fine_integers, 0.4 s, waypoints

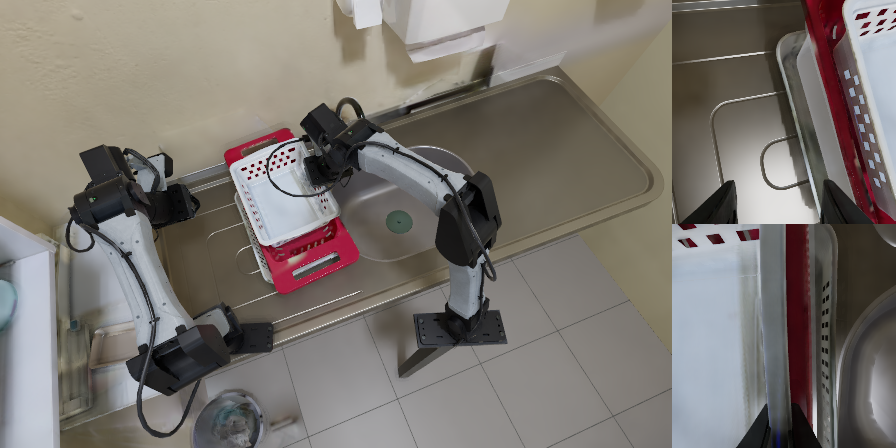R 340 49 174, 31 35 -89, 39 -90 -21, 8. L 223 319 260, 52 -14 -84, 13 -96 24, 39. Camera -176 10 904, 47 0 -88, -4 -100 -2
33967,4890,17430,-27502,-4992,-5454,796,22313,31911,25988,28257,2754,7847,3940

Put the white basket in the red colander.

33639,4823,16389,-27449,-4859,-5250,0,22329,31920,26010,28261,2725,7876,3976
